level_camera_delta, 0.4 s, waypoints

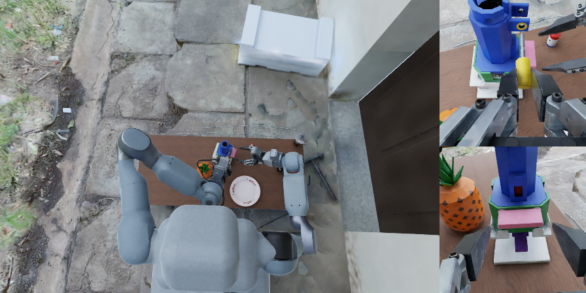R 95 1238 364, -84 47 27, 31 1 95, 64. L 31 1168 312, 24 70 67, 95 -2 -31, 13. Camera 1529, 0 95 31, 100 0 0

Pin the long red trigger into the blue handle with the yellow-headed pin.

R524487493500500500502 L500500500500500500487
